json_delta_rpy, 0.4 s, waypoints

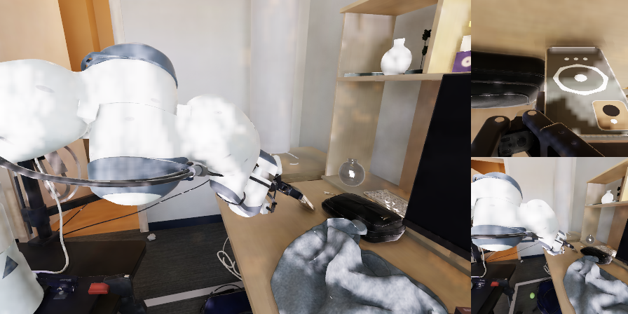R 696 410 86, 76 36 -55, -43 90 0, 74. Camera 437 -367 471, 6 95 -30, 100 -6 0

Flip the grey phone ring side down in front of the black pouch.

{"arm": {"position": {"x": -30.8, "y": -10.9, "z": -56.9}, "rotation": {"roll": -2.1, "pitch": 4.3, "yaw": -0.4}, "grip": 0.37}}
